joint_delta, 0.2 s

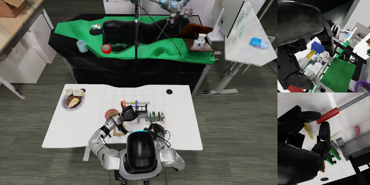R joints 5 -29 34 -24 -29 51 -4, 238 -89 48, 3 51 -86, 100 -8 -1, 13, tips -8 77 126, 2 98 123, -44 50 62. L joints -41 42 -51 6 87 -10 29, 360 38 167, 77 -9 -64, 11 99 -1, 67, tips -18 -46 127, -20 -126 126, -52 -47 58. Camera -146 11 1138, 57 -3 -82, -7 -100 -1

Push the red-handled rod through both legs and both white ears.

R493489503462488533518487i500500500 L500500500500500500500456t500500500i500500500
